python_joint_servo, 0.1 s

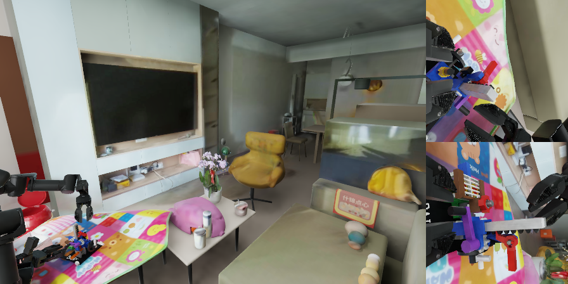R joints 9 -29 66 -117 -19 -3 -62, 292 3 118, 93 12 -34, 8 -99 -12, 29. L joints -79 26 -92 -62 36 -12 -82, 440 4 214, -46 -55 -69, -76 64 -1, 26. Camera -243 -1218 1021, 89 39 -24, 41 -91 0
right.servo_j([0.154, -0.506, 1.156, -2.040, -0.334, -0.052, -1.083])
right.gripper.move(0.029)
left.servo_j([-1.380, 0.450, -1.602, -1.082, 0.621, -0.201, -1.436])
left.gripper.move(0.026)

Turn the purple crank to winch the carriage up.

right.servo_j([0.111, -0.476, 1.126, -1.992, -0.373, -0.046, -1.048])
right.gripper.move(0.024)
left.gripper.move(0.025)
